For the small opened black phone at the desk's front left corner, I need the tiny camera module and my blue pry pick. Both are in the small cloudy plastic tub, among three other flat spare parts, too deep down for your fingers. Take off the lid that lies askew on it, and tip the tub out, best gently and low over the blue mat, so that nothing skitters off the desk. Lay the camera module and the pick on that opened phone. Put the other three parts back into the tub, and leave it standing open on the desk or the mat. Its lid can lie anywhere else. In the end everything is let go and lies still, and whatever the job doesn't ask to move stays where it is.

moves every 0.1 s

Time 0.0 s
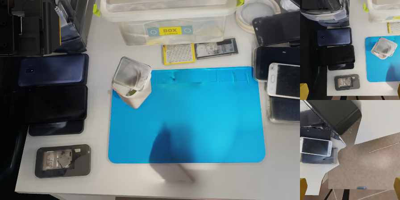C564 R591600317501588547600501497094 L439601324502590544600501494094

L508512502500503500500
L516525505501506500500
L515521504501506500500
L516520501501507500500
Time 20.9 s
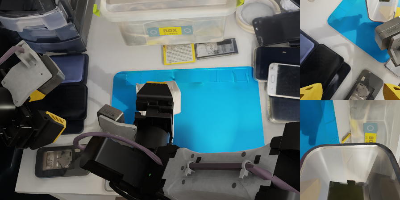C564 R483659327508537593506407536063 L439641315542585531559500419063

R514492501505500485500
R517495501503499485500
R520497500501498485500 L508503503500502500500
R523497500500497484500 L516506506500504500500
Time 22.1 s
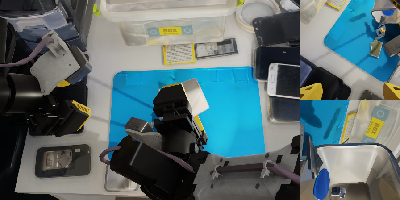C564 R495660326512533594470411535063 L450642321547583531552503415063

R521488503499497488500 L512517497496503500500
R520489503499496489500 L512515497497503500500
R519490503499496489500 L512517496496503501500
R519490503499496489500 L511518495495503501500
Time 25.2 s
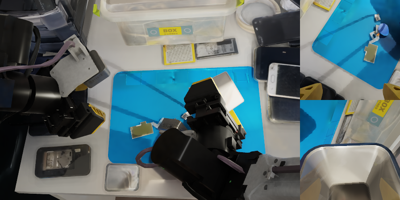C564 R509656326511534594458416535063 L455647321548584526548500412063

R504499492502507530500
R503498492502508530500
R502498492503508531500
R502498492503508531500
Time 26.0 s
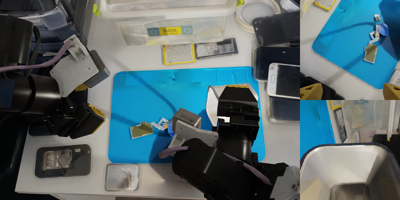C564 R516655321507534594514407533063 L455647321548584526548500412063

R501501490500506531500
R501502490499505531500
R501502490499505531500 L514504501497498504495
R500503490499505531500 L528509502494495508495
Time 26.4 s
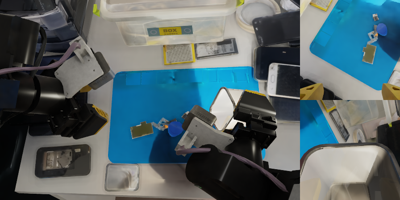C564 R518656318504535594541414531063 L458649319546586523546499411059

R500504491499505529500 L536511505491491512494
R499503491499504527500 L535506513492486513494
R498503492499503523500 L528499518495485511494
R498503492499503524500 L528501516495484512494
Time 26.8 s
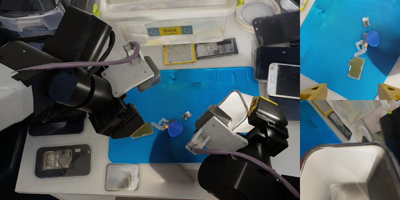C564 R520657316500536593561426528063 L470655319533593515550496413051

R499504491499504526500 L531502515494484513494
R498503493499503520500 L523499513497487509495
R498504493499503522500 L520498514498487508494
R498504492499504524500 L521497513498488508495
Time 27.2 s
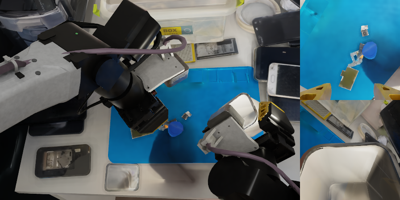C564 R521658315497535594576440525063 L479658320520597510557497418043

R500506491498505527500 L527499514498489508494
R500507492498506528500 L526500511497489508500
R499508493497507529500 L522499511498490507500
R499510493497507528500 L521498512499491506500
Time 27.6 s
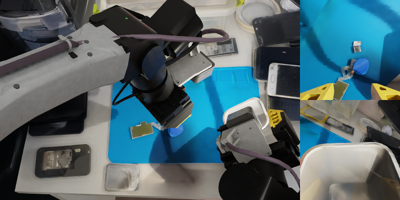C564 R523660313494535594590461520063 L487660321510599504562497422038

R498512493496508528500 L518498511499492505500
R499515493496508526500 L516499510500492505500
R499518494495508525500 L512501509500493504495
R500520494495508524500 L509502508500494504495
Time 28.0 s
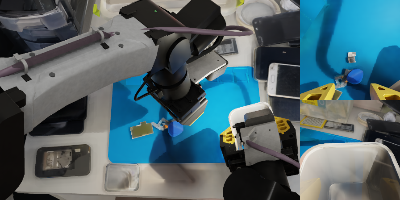C564 R523662312493535593598486513063 L491662321505600501566498425035

R499519495496506517500 L506503507500494504500
R498519495497503511500 L505503507501495503500
R497516496498501505500 L504500507502496502500
R498512496 L503499507501496502500
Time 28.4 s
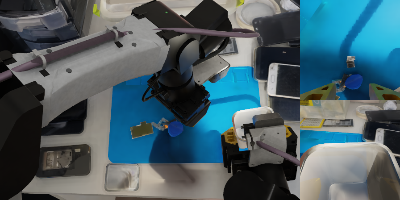C564 R523665311493536593600497508063 L492665321502600499568498426034

R498509496 L503500507501496502500
R497508496 L503501507501496502500
R497508496 L502502506501497502500
R497508496 L502502507501497503500
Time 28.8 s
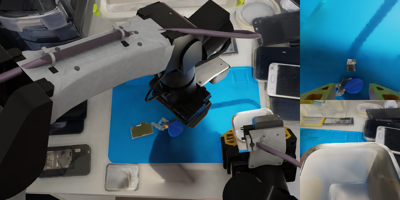C564 R523666311493536593600498509063 L492667321500600498569498427034

R498506498 L503501507501497503500
R499503499 L503498507502497502500
L503496506502497501500
L503494506503498500500
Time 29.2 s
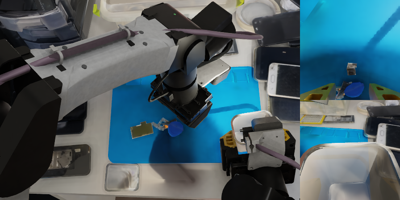C564 R523667311492536593600499509063 L492669322499600497569499428034

L503494506503498500500
L502494505502498501500
L501494505502498501500
L502495506
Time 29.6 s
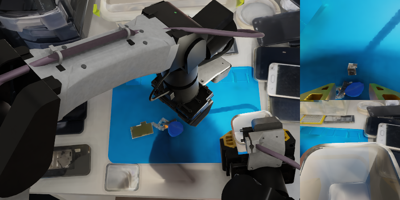C564 R523667311492536593600499509063 L492668322499600499570500429034

L501497504
L500499502
hold
hold
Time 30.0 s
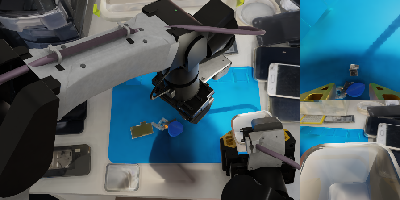C564 R523667310492536593600499509063 L493667323498600500571501429034

hold
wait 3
R500500500500500500532 L500504499
R500500500500500500532 L500508499500501500500
R500499500500500501516 L499512497
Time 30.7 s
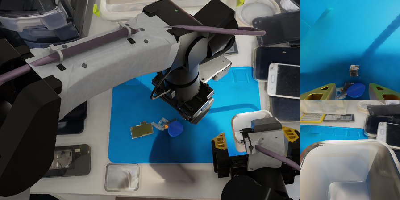C564 R523668310492537593600498509093 L493668323498600500571501429034

R499498501 L499514497
R500487494497500501500 L497517494499502501500
R501475487494500500500 L494519492498502502500
R495456484494501507500 L493519491498502502500
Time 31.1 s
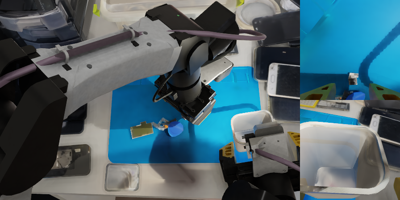C564 R527667306497545589598486511093 L494671324499600501571501429034

R487446486496502514500 L493518492498502502500
R486457492498503515500 L494515493498502502500
R489467497496503513500 L494516493498502502500
R493473499492502509500 L494517492498502502500
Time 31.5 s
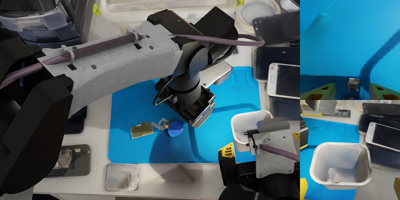C564 R526657302496551586599489511093 L493673324499600500570501429034

R493475501487500508495 L493515492498502502500
R490476504483499508495 L493512492498502502500
R491480505480498506494 L494509493498502502495
R491482505479497505500 L495508494498502502495
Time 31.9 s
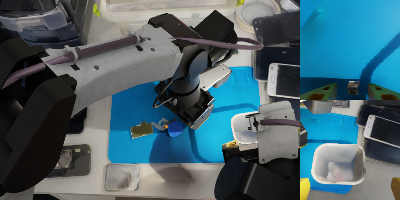C564 R527653302498567574599490512087 L493675323499600500570501429030

R491482505478495505494 L495508494498502502494
R491482505478494504495 L495508494499502501494
R490483505478493503494 L495506495499501501494
R490485505478493502500 L496505495499501501494
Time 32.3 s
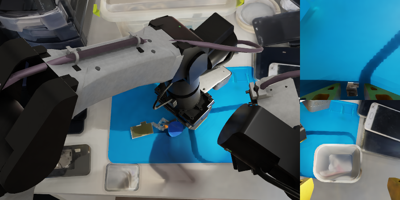C564 R527649303497583556599493515079 L493675323499600500570501428022

R490490503485494503500 L495505496498500501494
R491491503486494503500 L495505496498500502494
R494490503485494501500 L495505496498500502494
R494489506487495501500 L495505496499500502494
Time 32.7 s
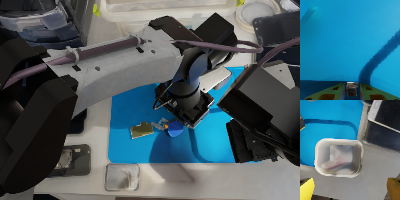C564 R527648303497592539598494520078 L493675323499600500569501428013

R493488506487494502495 L495505497499500502495
R494487505485494502495 L495505497499500502495
R494488506487495502495 L495505497498500502495
R493490506493496504500 L495505497
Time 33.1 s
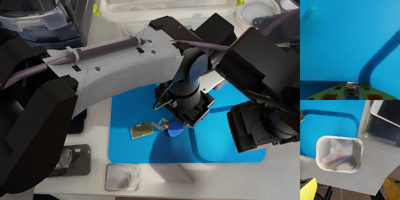C564 R527646304498597525597496523072 L493675322499600500569501428011

R494493504497497504500 L495505497
R496493503499498503500 L495504497499500501507
R496493504 L496504497
R497493505 L495504497
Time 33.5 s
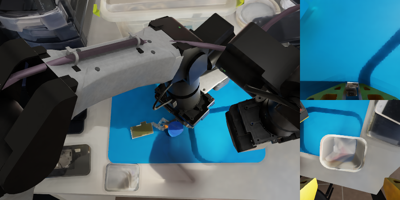C564 R526645303496597522597498525071 L493675322499600500569501428011

R497494505 L495504497
R498495504 L495504497
R499497502 L495505497
L495504497
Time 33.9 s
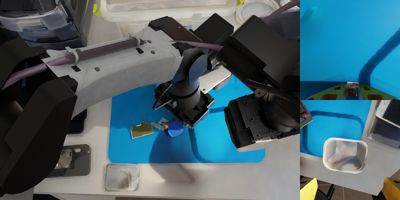C564 R526644304494597523597500526071 L493675322499600500569501428011

L495504497
L495504497
L498490499501500498500
L501475502504499495500
L501475502504499495500
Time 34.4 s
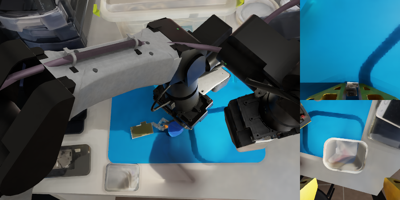C564 R526644305494597523597500526071 L492675322499600500569501428011

L499461504507498493500
L496448504509497491500
L497448505509497490500
L487458501506494493500
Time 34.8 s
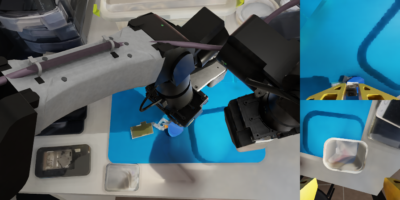C564 R526644305494597523597500526071 L491666321504600505569501428011

L473472494501492498500
L463478490499489500500
L475479496501491498500
L477477497502491498500
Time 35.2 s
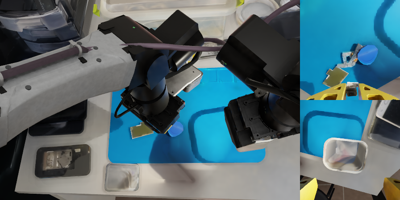C564 R526644305494597523597500526071 L480664316499600501574501432011

L472478494501490499500
L464479490500489500500
L475480496502491498500
R493502502500494500500 L476482497503491497500
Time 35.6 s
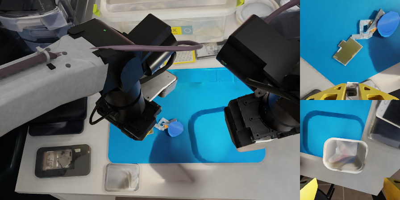C564 R525644305494597523597500526071 L469662312496600497579501438011

R485505504500489500500 L471486494502489498500
R480506504500485500500 L467486492502488498500
R474507505500480501495 L466487492503488497500
R468507505501476501495 L465489492504488497500
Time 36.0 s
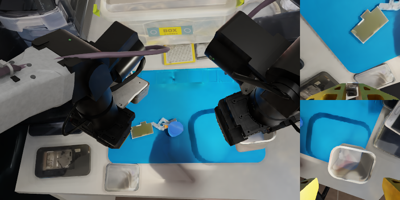C564 R521646308493597522593499538068 L457662307495600495585502447011

R473505502501480501500 L475490496504490497500
R472507500500478501500 L478491497504491497500
R469507502501475502500 L476493496504491497500
R463509504501471502495 L474493495505491497500
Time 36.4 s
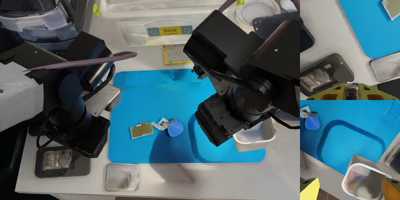C564 R513649310488597520583499556065 L447662303495600493589502455011

R462510502500469501495 L477493497505492497500
R461510502500469501500 L481494499505494497500
R460509502500469502500 L483495501505494497500
R460509501500468502500 L488497502506495497500
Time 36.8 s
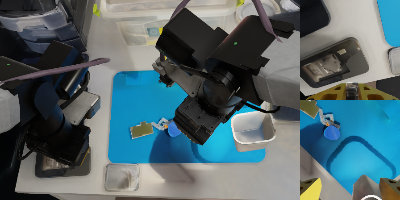C564 R502652313483597515564499577062 L440664300495600492593501462011

R460509501501468502500 L491499504506495497500
R460510500501468502495 L494501505506495497500
R461510500500468502495 L496502506505495498500
R463510500500469502494 L499502507505496498500
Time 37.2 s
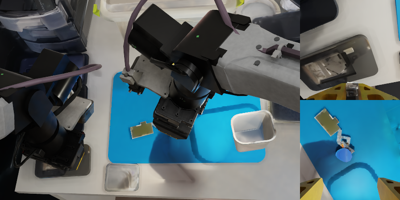C564 R491656317479597510539499592057 L438667299496600493594501465011

R465510498499470502500 L500502508505495498500
R469510496499472501500 L500503508505495498500
R470509495499474501500 L500504507504494498500
R474509494499477502500 L501505506503494498500
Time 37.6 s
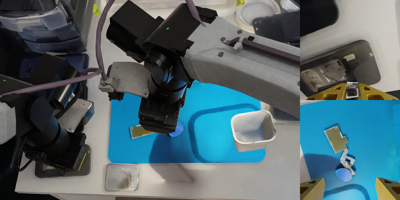C564 R482659319477597505516499599054 L438670299497600495594501467011

R477508494499479502500 L501506506503494499500
R482510493499481501500 L501502506503494498500
R484511493499482501500 L501498506503495498500
R488513491499484501500 L501496507503496498500
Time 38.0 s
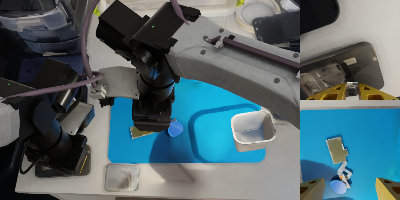C564 R478661320476597501499499600054 L437672299496600494595502469011

R491514491498485501500 L502495508503496498500
R492513491498486501500 L502495508503497498500
R492513492498488502500 L502495508503497498500
R494511492499490502500 L502495507503498499500
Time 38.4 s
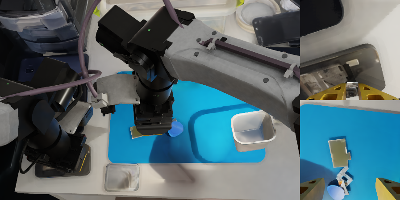C564 R477664320477597498489499599054 L437672299497600495596502471011

R494511493499490502500 L502495506503499499500
R496513492498490501500 L502495506
R498516491497491500500 L502495506
R498514492497494500500 L502496505
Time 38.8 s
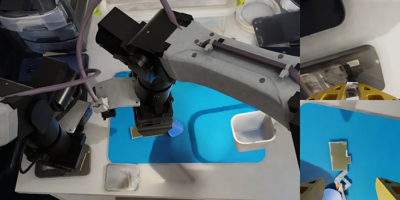C564 R476666320476597497481499598054 L437672300497600496596502472011

R498510492498496500500 L502497505
R497508493498497501500 L501498503
R498508493498497501500 L501499502
R499508493498498500500 L500499501
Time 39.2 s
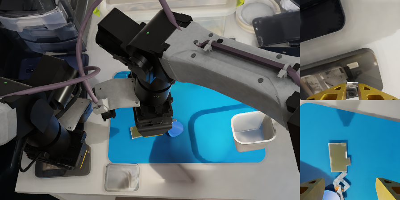C564 R475666320475597497480498598054 L438671301498600497596501472011

R499508492497498500500
R500508492497498499500
R500507493
R501506495
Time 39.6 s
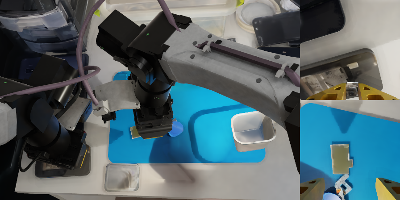C564 R475667319475597495479500598054 L438671301498600497596501472011

R500504496
R500501497
hold
hold
